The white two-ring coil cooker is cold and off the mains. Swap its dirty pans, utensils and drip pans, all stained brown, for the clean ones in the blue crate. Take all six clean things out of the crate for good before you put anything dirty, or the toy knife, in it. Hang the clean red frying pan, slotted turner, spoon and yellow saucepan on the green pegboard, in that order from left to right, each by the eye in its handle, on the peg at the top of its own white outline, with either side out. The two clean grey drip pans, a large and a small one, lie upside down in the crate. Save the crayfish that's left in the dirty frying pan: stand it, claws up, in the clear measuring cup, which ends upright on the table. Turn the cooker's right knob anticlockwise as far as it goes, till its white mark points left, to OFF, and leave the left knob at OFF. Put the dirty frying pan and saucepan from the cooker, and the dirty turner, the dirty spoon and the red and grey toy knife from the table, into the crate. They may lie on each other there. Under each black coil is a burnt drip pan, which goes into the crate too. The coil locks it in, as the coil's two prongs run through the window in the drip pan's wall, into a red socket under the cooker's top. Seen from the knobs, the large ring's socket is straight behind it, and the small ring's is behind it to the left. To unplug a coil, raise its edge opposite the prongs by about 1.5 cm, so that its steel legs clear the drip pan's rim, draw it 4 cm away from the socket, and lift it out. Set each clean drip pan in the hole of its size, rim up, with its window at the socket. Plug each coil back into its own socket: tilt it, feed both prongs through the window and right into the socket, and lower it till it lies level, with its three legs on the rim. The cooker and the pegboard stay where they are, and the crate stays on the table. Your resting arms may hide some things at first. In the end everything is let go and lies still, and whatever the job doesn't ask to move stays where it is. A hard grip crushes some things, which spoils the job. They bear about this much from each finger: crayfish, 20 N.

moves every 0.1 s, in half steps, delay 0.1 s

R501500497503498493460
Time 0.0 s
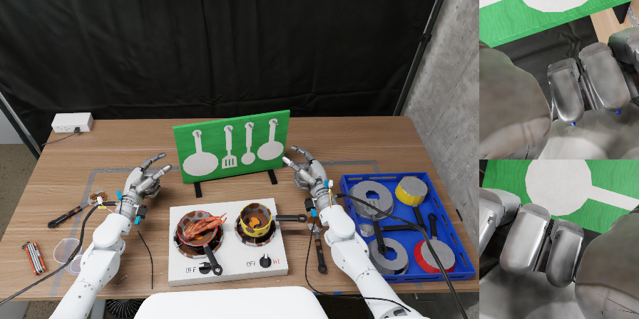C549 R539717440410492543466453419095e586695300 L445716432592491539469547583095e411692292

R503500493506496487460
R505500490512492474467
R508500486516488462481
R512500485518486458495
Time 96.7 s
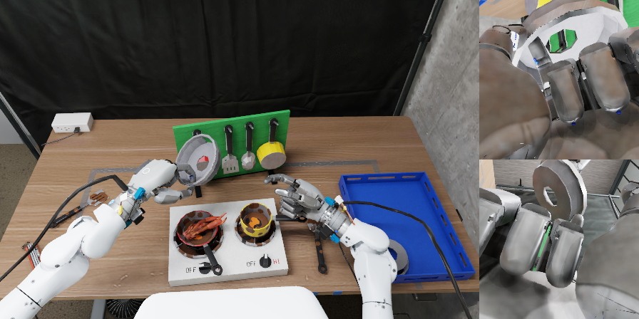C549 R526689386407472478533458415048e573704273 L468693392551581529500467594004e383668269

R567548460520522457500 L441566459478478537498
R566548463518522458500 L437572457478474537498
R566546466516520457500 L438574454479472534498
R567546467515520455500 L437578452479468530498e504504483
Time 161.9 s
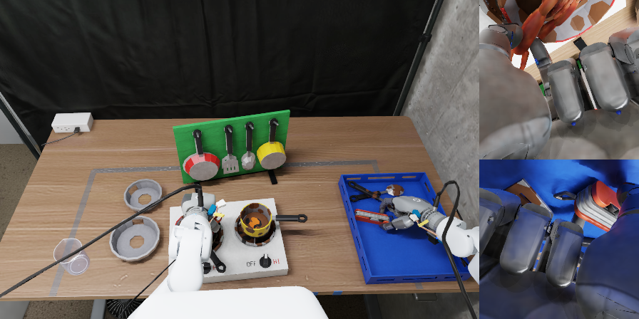C549 R617750404475596508477502403040e616672288 L482724386497600503464496593010e429702281

L498466508
L497480507
L498484508
L498486508
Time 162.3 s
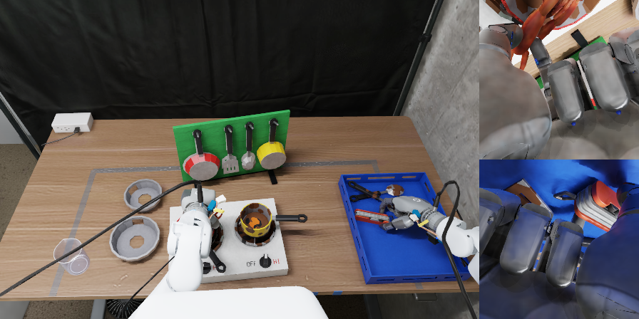C549 R617750404475596508477502403040e616672288 L482721386498600503464496593010e431702281

L498488508
L498488508
L499490506
L499494503
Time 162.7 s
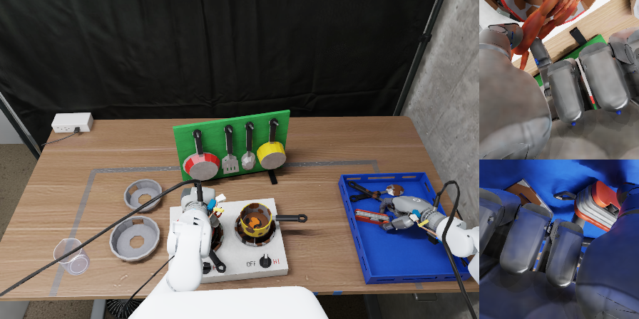C549 R617750404475596508477502403040e616672288 L482720387498600504464495593010e431702282

hold
hold
hold
R500488500 L496490500502500499500
R500476500 L490482499502500496500
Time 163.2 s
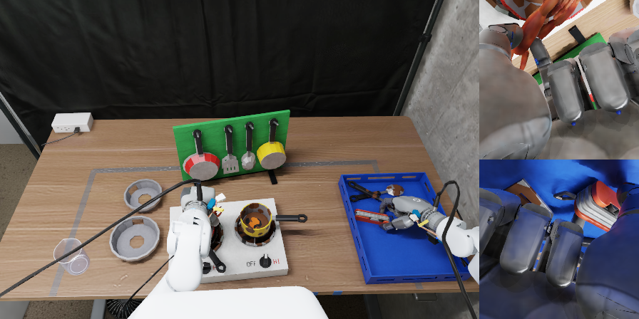C549 R616750404474596508477502403040e617672288 L481719387498600505464494593010e430702280

R500450500502498499500 L467472492510494489500
R499432498503496498500 L444464486515490483500e473500430
R481426493507486493493 L420466477522486475500e456494393
R463430486511478491493 L402472472526482470500
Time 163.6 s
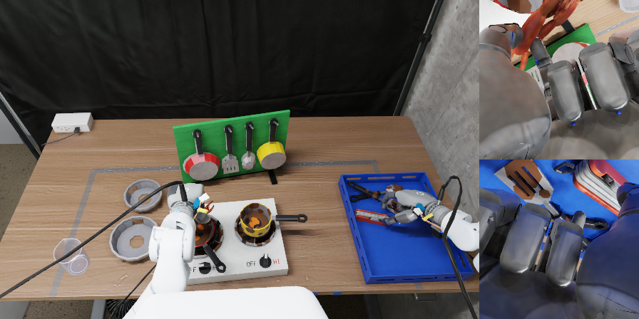C549 R615738404476597509481505402038e619668284 L473710386511598518459488590010e425701269

R432436479514466489500 L390480468524480471500
R417442477518458487500 L392484467524482471500
R407444476519454486500 L387488467525480472500
R407446476521456484500 L384494466523480473500
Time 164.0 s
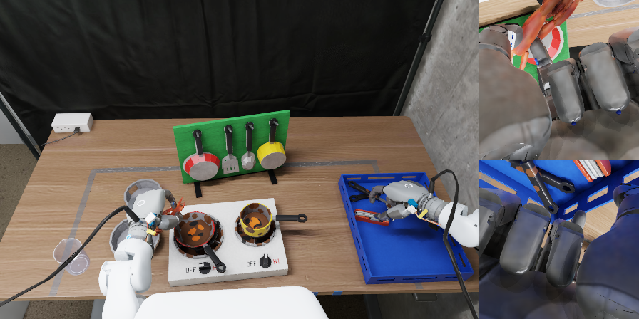C549 R599727399481597514509516402035e622663281 L454704382531586540445482581009e418694244

R404448475521456484500 L384498466522480472500
R403454473521454484500 L380500467525478472500
R404460475521454484500 L378506468524478471500
R403462478519454486500 L381508468524480471500
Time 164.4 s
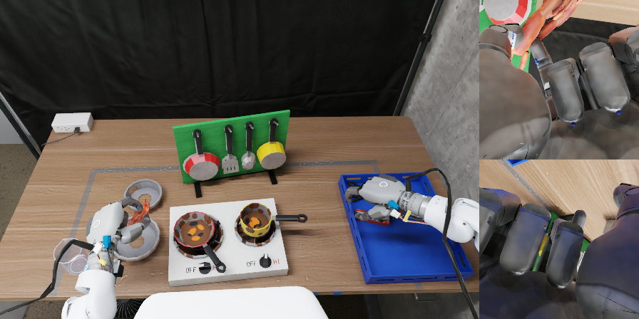C549 R581718394487596524542527413035e623660281 L434700377543567561431481570009e422687225

R402468479519454486500 L382506470524480471500
R402472479522454486500e493512530 L385508471526480470500
R399474478520454487500e489516535 L389510473526480470504
R396470481520454487500 L390512475525480468500e506510510
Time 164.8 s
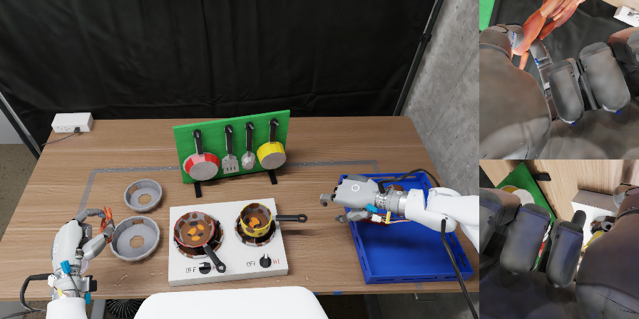C549 R562715389489594532570531436035e623660287 L413699371547542578419486557008e427685221

R398470481522452486500 L392512475527482469500e501516521
R396472478522452486500 L395516476527482469500
R396476478520454487500 L402520479526482470500
R396476478520452487500 L411518483525484472500
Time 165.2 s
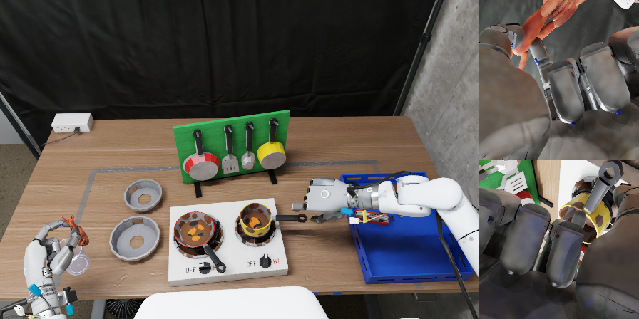C549 R543711384487590542590528467035e620661296 L392699366543513589410495544008e428689225

R396480478520452487500e481492568 L434514489518488479500
R395482479521452489500e478486570 L454512494510492486500
R400494476522452486500 L479504497506496494500
R398500472521452484500 L493506500
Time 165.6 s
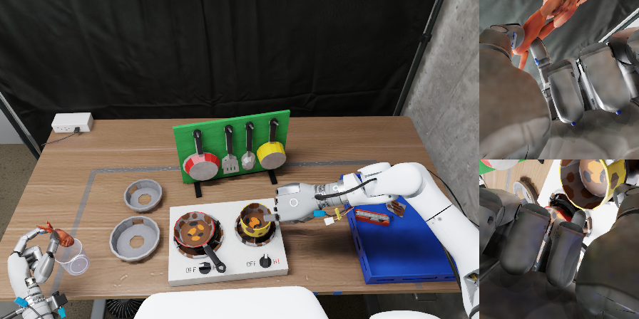C549 R524711380482585549598520502035e615661309 L382701364538500592408501538008e429692230

R392504471520452487500
R393506473520452487500e454482581
R398510469518454487500e456470580
R410514474518456484500
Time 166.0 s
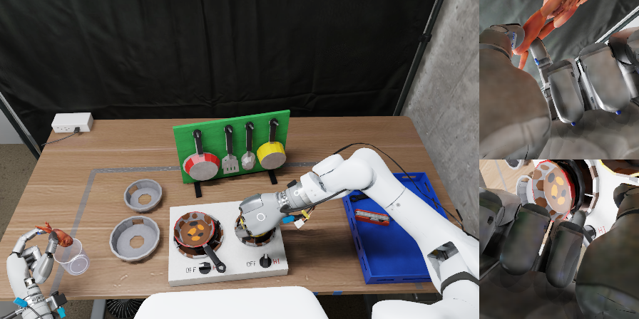C549 R504713375474580554594508535035e605662323 L382701364538500593407501538008e429693231

R431510477512466490500
R450504480507476496500
R477502493505490497500e491476522
R491500496e502478511
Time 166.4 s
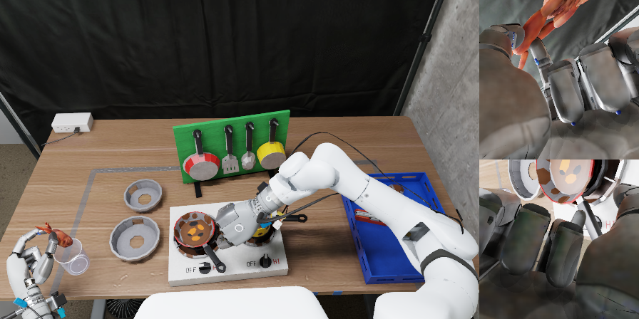C549 R493715371468578554586501551035e599659332 L382701364538500593407501538008e429693231

R506502506
hold
hold
hold
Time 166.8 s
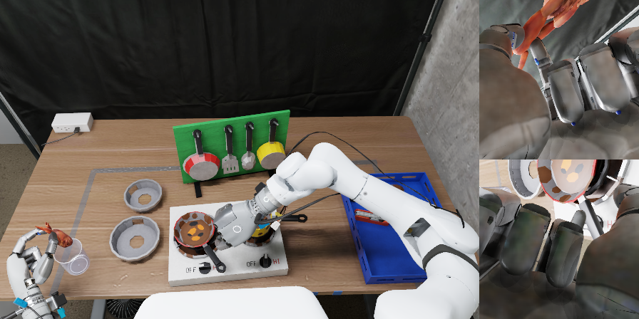C549 R494715372469578554586500550035e599657333 L382701364538500593407501538008e429693231

hold
L500504500
L500508500
L500520500
L500530500
L500546500
